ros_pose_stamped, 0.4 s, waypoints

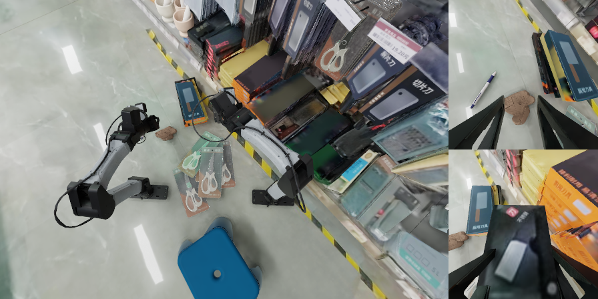R 341 -75 249, 69 11 -71, 18 -98 2, 75. L 326 293 152, 71 -3 -70, 19 -96 23, 51. Camera -112 -104 964, 35 4 -94, 5 -100 -3
right_pose: {position: {x: 0.3408, y: -0.0754, z: 0.2493}, orientation: {x: -0.921, y: -0.088, z: -0.380, w: 0.025}}
right_gripper: {position: 0.0747}
left_pose: {position: {x: 0.3258, y: 0.2932, z: 0.1521}, orientation: {x: 0.913, y: 0.131, z: 0.380, w: 0.069}}
left_gripper: {position: 0.0511}

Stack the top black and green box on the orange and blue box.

right_pose: {position: {x: 0.4035, y: 0.0265, z: 0.2271}, orientation: {x: -0.902, y: -0.171, z: -0.390, w: 0.070}}
right_gripper: {position: 0.0623}
left_pose: {position: {x: 0.3185, y: 0.3591, z: 0.1388}, orientation: {x: 0.954, y: -0.034, z: 0.293, w: 0.044}}
left_gripper: {position: 0.0453}
